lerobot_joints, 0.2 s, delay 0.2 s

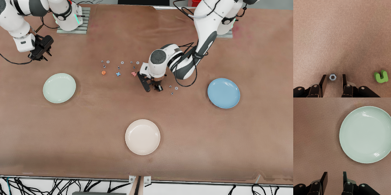R joints 6 -23 -7 -160 -5 139 -59, 361 -530 174, 0 1 -100, 88 -47 0, 32. L joints -27 40 -17 -104 18 141 7, 459 79 15, -1 -1 -100, -89 -46 1, 32. Camera 870 25 1033, -31 0 -95, -2 100 1
{"right_j1.pos": 6.1, "right_j2.pos": -23.2, "right_j3.pos": -7.2, "right_j4.pos": -160.5, "right_j5.pos": -4.6, "right_j6.pos": 138.6, "right_j7.pos": -59.4, "right_grip.pos": 36, "left_j1.pos": -27.0, "left_j2.pos": 40.3, "left_j3.pos": -17.3, "left_j4.pos": -104.3, "left_j5.pos": 17.7, "left_j6.pos": 140.8, "left_j7.pos": 6.7, "left_grip.pos": 37}

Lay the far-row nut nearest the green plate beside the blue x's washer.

{"right_j1.pos": 6.1, "right_j2.pos": -23.2, "right_j3.pos": -7.2, "right_j4.pos": -160.5, "right_j5.pos": -4.6, "right_j6.pos": 138.6, "right_j7.pos": -59.4, "right_grip.pos": 36, "left_j1.pos": -28.1, "left_j2.pos": 41.3, "left_j3.pos": -16.4, "left_j4.pos": -102.9, "left_j5.pos": 18.4, "left_j6.pos": 140.6, "left_j7.pos": 6.3, "left_grip.pos": 36}
